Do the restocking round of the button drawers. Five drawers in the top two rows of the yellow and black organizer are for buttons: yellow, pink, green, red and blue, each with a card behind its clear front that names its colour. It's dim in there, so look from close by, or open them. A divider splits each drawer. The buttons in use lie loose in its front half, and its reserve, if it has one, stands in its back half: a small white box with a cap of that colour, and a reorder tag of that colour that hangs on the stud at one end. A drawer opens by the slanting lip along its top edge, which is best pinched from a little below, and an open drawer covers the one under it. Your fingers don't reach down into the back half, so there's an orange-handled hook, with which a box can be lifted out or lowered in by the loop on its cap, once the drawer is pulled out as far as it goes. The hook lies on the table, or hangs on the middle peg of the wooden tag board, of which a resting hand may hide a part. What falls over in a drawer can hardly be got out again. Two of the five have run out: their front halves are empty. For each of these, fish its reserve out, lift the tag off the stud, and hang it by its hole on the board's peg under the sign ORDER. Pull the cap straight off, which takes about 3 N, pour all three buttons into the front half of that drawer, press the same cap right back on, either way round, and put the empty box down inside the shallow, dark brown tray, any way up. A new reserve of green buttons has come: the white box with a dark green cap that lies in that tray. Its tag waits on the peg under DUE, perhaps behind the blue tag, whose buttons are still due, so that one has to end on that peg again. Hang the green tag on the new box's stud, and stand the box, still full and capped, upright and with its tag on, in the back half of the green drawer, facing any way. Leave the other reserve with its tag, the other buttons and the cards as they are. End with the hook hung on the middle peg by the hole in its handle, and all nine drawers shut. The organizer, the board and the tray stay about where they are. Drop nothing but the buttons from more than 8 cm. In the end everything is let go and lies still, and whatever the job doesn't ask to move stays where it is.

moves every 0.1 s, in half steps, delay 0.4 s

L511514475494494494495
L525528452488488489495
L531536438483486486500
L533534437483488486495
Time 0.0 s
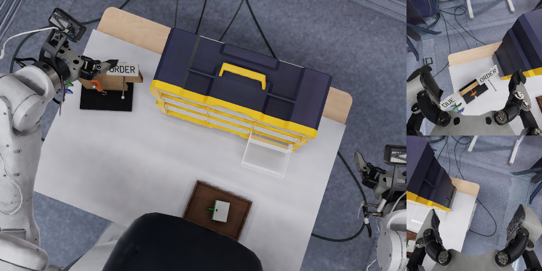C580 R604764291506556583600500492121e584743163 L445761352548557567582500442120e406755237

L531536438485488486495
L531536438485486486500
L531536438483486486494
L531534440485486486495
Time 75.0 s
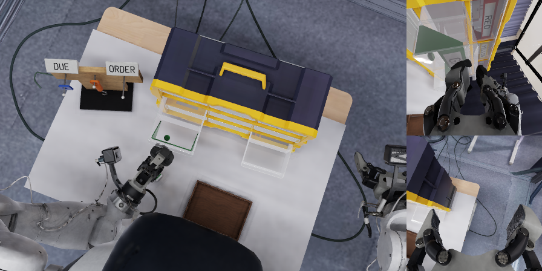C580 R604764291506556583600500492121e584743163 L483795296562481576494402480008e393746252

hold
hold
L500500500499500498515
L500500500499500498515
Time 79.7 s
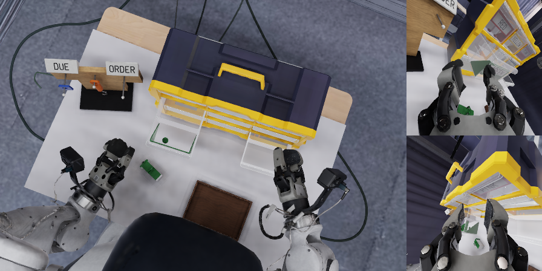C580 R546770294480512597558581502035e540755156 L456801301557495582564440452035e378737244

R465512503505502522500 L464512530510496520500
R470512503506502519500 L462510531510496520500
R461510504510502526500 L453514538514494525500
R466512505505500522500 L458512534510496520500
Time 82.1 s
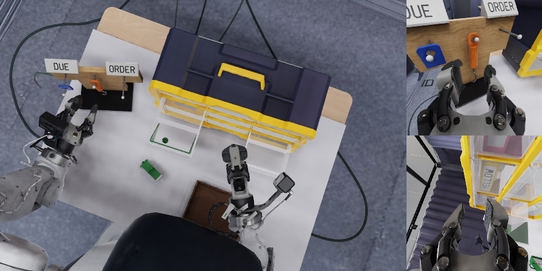C580 R521774296486481597507598520035e524756162 L430811330546500589589500454036e380738251

R496502499e573508498
R496502499
R496502501
hold
hold
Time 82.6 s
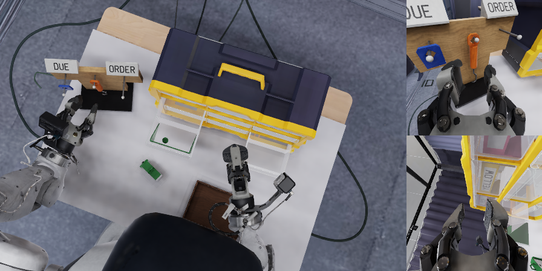C580 R522774296487481597506598520035e533757161 L430811330546500589589500454036e380738251

hold
hold
hold
hold
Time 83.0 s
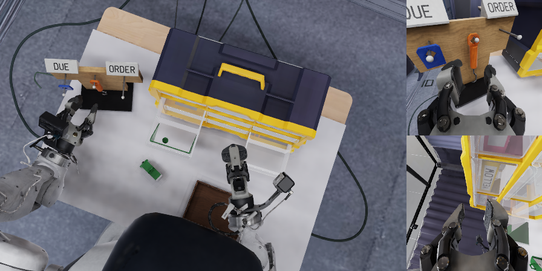C580 R521774296485481597507598520035e537758162 L430811330546500589589500454036e380738251

R504494526498500501488
R507488548498500501488
R506480551503500501493
R501488531
R503492524
R506492525
R506490525
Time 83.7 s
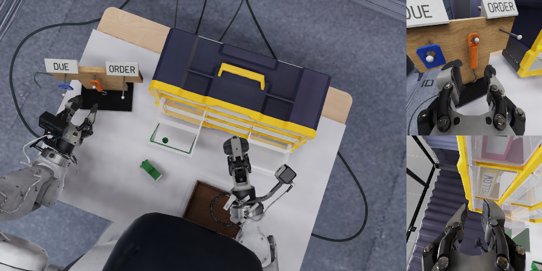C580 R522774301486482597507598519025e538759165 L430811330546500589589500454036e380738251

R507492521
R505494517
R507496515
R507496515
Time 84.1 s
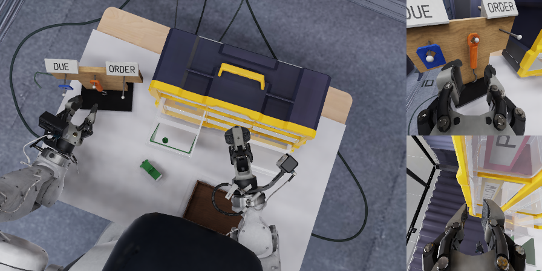C580 R523772307485482597506598519024e538760170 L430811330546500589589500454036e380738251

R507496515
R507494515
R505496509500500500476
R504498505500500500476
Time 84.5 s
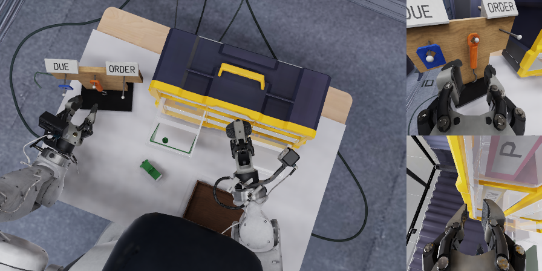C580 R524771311485482597506598520024e538761173 L430811330546500589589500454036e380738251

R505498503500500500488
R504494501502500499495
R504494501502502499495
R504494501502502499495
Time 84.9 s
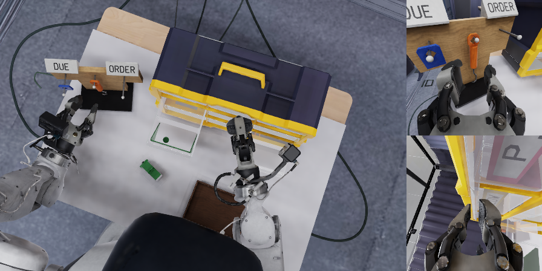C580 R524771313485482597506598519010e538762175 L430811330546500589589500454036e380738251

R504494501
R504494501
R504494501
R504494501
R504496501
R504496501
R503496501
R503496501
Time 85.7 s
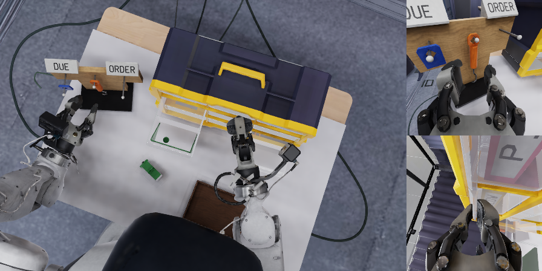C580 R524771313485482597506598519006e538762174 L430811330546500589589500454036e380738251

R504496501
R504496501
R503496501
R503496501
R504496501
R499498492
R496498480
R490500461
R484500449
R480500437
R478500431
R479500435
R482500445
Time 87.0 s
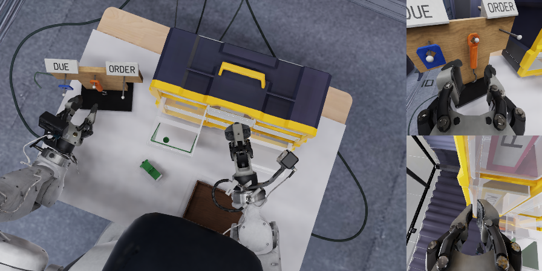C580 R523771308485481597506598520006e537760170 L430811330546500589589500454036e380738251

R485500454
R492500473
R491498480
R491498478
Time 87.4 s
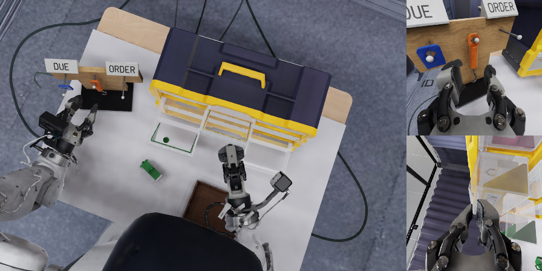C580 R519771295485481597507598520006e536757160 L430811330546500589589500454036e380738251

R491500478
R492498482
R493498483
R493498483
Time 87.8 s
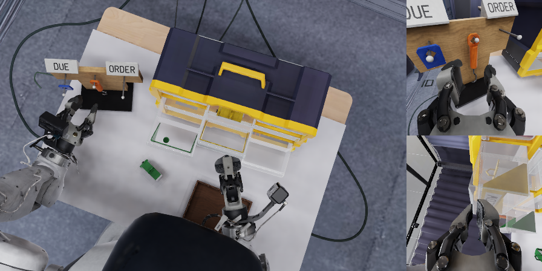C580 R517771290486481597507598520006e536754155 L430811330546500589589500454036e380738251

R493498485
R493498485
R494498489
R496498495
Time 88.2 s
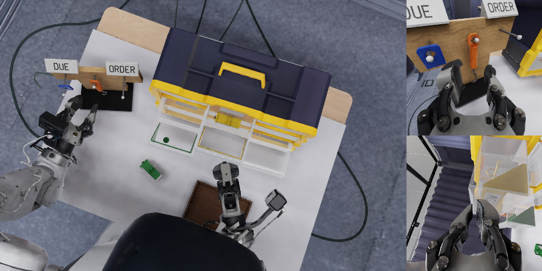C580 R516771286486481597507598520006e535753152 L430811330546500589589500454036e380738251

hold
hold
hold
hold
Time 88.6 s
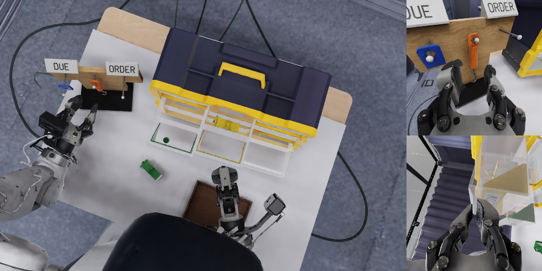C580 R515771284486481597506598520006e535751150 L430811330546500589589500454036e380738251

R497498499500498500517
R497498499500498500517
R498500501500500500513
hold
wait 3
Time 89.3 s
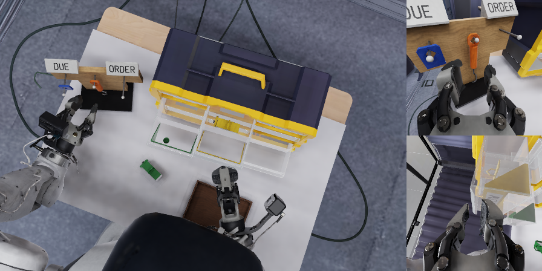C580 R516771284485481597507598520021e536751150 L430811330546500589589500454036e380738251

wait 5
R503502476
R507502456
R537500457500504500500
R564498469501510502500
R555496482500510500500
R552496506500508500500
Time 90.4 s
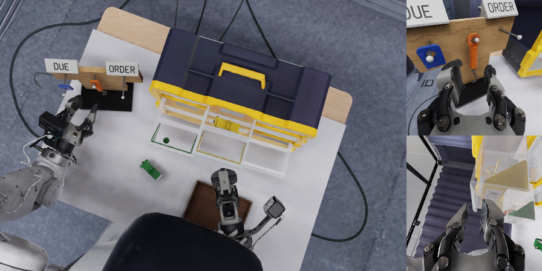C580 R515771282485481597506598520022e536751149 L430811330546500589589500454036e380738251

R563496526503508501500
R559494527502508499500
R551502536502508499500
R551502549503508501500
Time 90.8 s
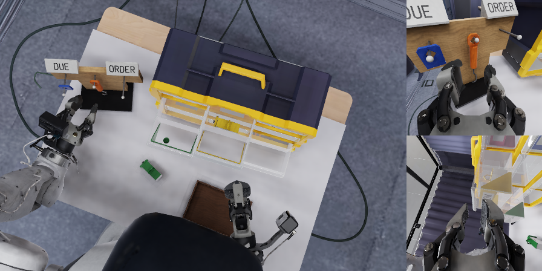C580 R523772275489482598507598518022e539747144 L430811330546500589589500454036e380738251

R552500551502508499500
R543500556502508499500
R538502559501510502500
R533498557503510501500
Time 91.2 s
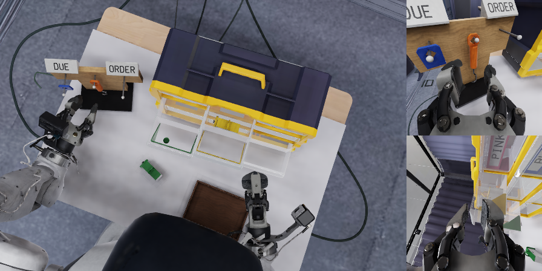C580 R533772281495481598506598519022e541749147 L430811330546500589589500454036e380738251

R524498536503506501500
R518496530
R516496531
R516492531
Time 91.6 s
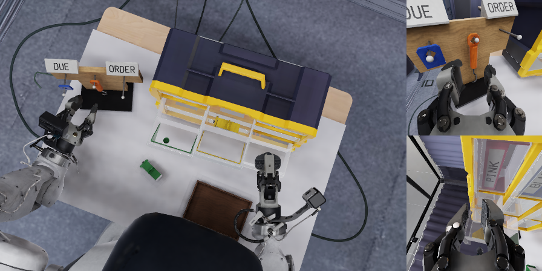C580 R542772293501480598506598519022e542755157 L430811330546500589589500454036e380738251

R514494525
R513496521
R512498517
R511498515
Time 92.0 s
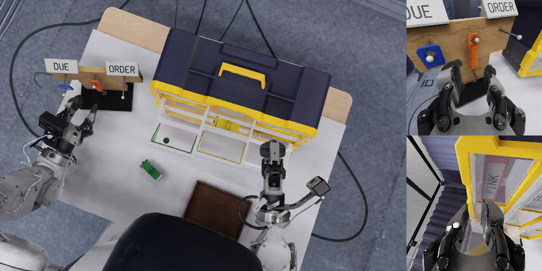C580 R545772299503480598506598520022e542758162 L430811330546500589589500454036e380738251

R511498513
R511496513
R511496513
R509498508500504500478
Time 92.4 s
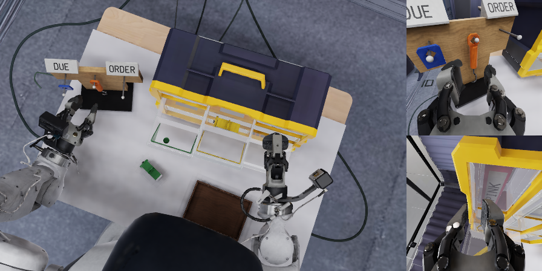C580 R546771303503480598506598520022e543759166 L430811330546500589589500454036e380738251

R505500503500504500478
R504502501500502500490
R504496501500500500495
R504498501500500500495
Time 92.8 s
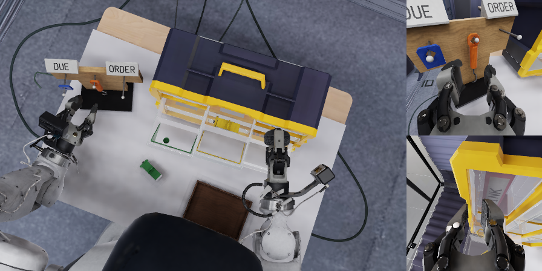C580 R547770305503480598506598520022e543760168 L430811330546500589589500454036e380738251

R504498501500500500495
R504496501
R504496501
R504498501
R504498501
R504496501
R504496501
R504498501
R504498501
R504496501
R504496501
R504498501
R504498501
R504496501
R499498492
R496500480
R490500461
R486500448
R482500436
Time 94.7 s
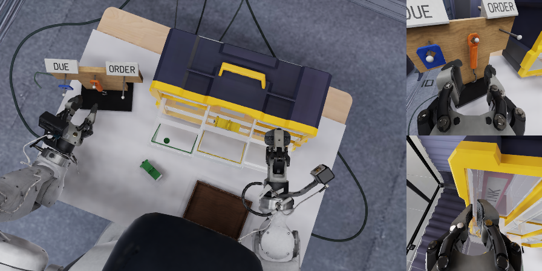C580 R547771306504480598506598520006e542760167 L430811330546500589589500454036e380738251

R480500431
R479500435
R482500445
R485500454
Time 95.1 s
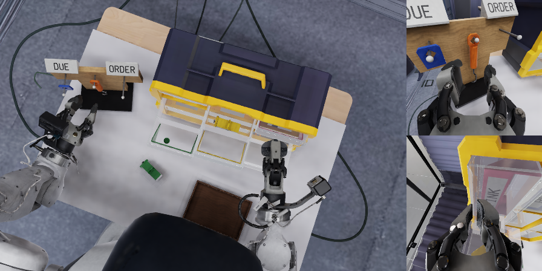C580 R545771299504480598506598520006e541758162 L430811330546500589589500454036e380738251

R492500473
R493498479
R493498477
R493498477
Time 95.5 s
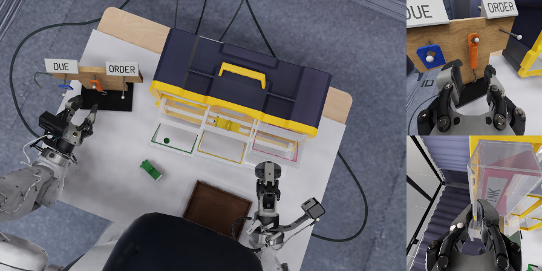C580 R542771287504480598506598520006e540753152 L430811330546500589589500454036e380738251

R495498483
R495498485
R493498485
R493498485
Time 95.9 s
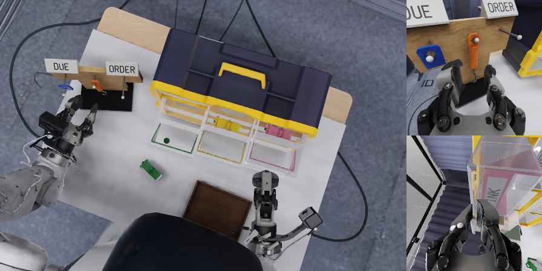C580 R540771281504480598506598520006e539750147 L430811330546500589589500454036e380738251

R495498485
R496498489
R498498494
hold
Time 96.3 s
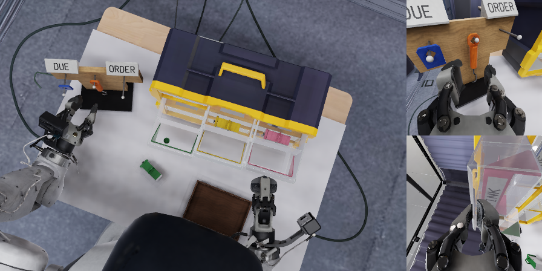C580 R539771278504480598506598520006e538748145 L430811330546500589589500454036e380738251

hold
hold
R500498500502500499517
R501498502502500499517
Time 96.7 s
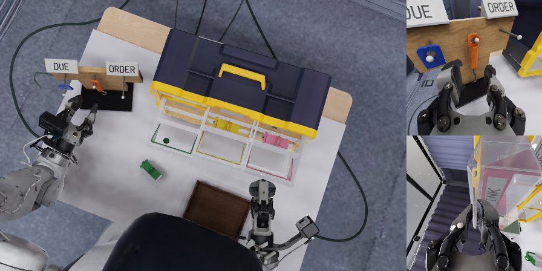C580 R538771276504480598506598519006e538747144 L430811330546500589589500454036e380738251

R503500501500500500513
hold
hold
hold
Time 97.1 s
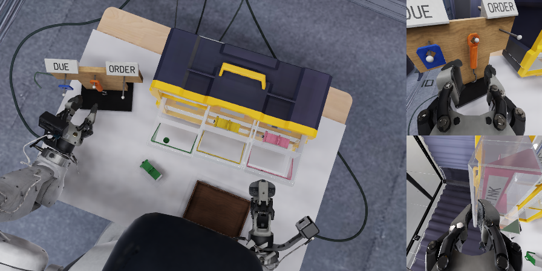C580 R538771276504480598507598520014e538747144 L430811330546500589589500454036e380738251

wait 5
L509502516
L516502531
L519498534
L515498529
L513500521
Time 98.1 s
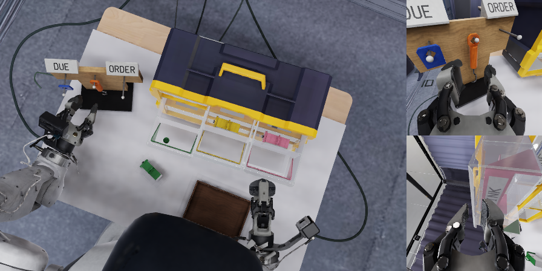C580 R538771276504480598506598520021e539747144 L430811331546500589589500454036e381738251

L512500517
L509500516
L509500514
L509500514
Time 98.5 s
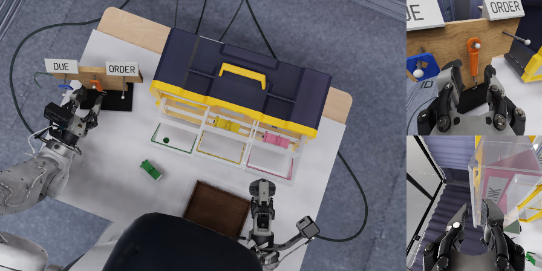C580 R538771276504480598506598520021e539747144 L433811336546500589589500454036e383739253

L511500513
L507498510
L504498505500500500464
L503500501500500500464
